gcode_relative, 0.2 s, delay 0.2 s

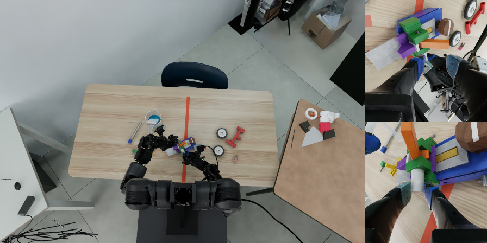R 236 0 60, 54 69 -48, 32 -70 -64, 15. L 277 44 121, 15 -65 -75, 20 -72 67, 28. Camera -41 -6 1324, 35 1 -94, 2 -100 -1

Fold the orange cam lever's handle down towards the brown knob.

T1 G91 G1 X0.0 Y0.0 Z0.0 A0.0 B0.0 C0.0 S0.0
T2 G91 G1 X-0.3 Y-0.8 Z0.3 A0.0 B0.0 C0.0 S28.4
